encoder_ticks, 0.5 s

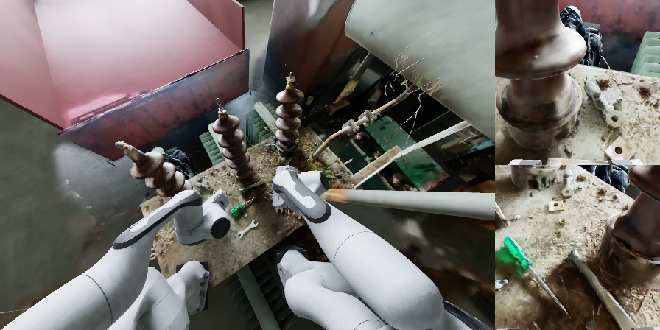R joints 9 -15 -3 -159 59 144 -72, 390 -183 209, 17 54 -82, 96 -28 2, 52. L joints -49 -23 21 -165 68 133 -77, 340 161 206, 44 41 -80, 65 -76 -3, 36. Camera 209 -42 962, 39 -3 -92, -9 -100 0
2155,1874,2012,238,2723,3683,1229,52,1489,1789,2285,174,2819,3564,1172,36

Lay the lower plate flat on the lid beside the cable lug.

2133,1842,2014,218,2666,3669,1274,53,1479,2055,2293,278,2929,3704,978,25
